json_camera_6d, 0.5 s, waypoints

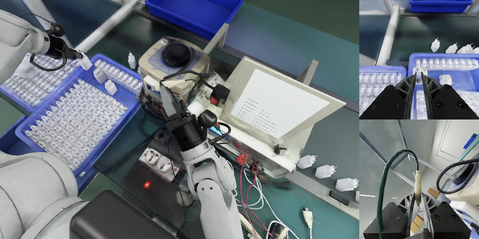R -41 -84 461, -46 -89 -1, 28 -15 95, 14. L -409 -262 780, 26 -7 96, 86 46 -21, 14. Camera 763, 0 -42 -91
{"right": {"position": [-0.041, -0.084, 0.461], "rotation": [0.841, -0.437, -0.318, 0.279, -0.154, 0.948], "gripper": 0.014}, "left": {"position": [-0.409, -0.262, 0.780], "rotation": [0.433, -0.884, -0.179, 0.862, 0.464, -0.206], "gripper": 0.014}}

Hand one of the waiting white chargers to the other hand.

{"right": {"position": [-0.041, -0.084, 0.461], "rotation": [0.841, -0.437, -0.319, 0.278, -0.157, 0.948], "gripper": 0.000}, "left": {"position": [-0.412, -0.264, 0.761], "rotation": [0.412, -0.884, -0.222, 0.864, 0.456, -0.212], "gripper": 0.000}}
